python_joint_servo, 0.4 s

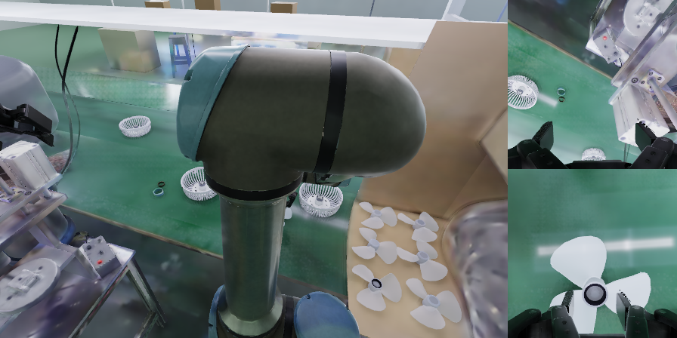R joints 66 -84 129 -136 -91 13, 439 -278 45, 0 0 -100, 59 81 0, 49. L joints 72 -126 111 -104 -82 -16, 382 286 429, 50 -1 -87, -1 100 -1, 88. Camera -135 -69 700, 77 -17 -62, -22 -97 0
right.servo_j([1.157, -1.462, 2.250, -2.367, -1.584, 0.232])
right.gripper.move(0.049)
left.servo_j([1.250, -2.199, 1.935, -1.823, -1.430, -0.276])
left.gripper.move(0.088)

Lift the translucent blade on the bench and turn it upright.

right.servo_j([1.157, -1.443, 2.263, -2.398, -1.584, 0.232])
right.gripper.move(0.009)
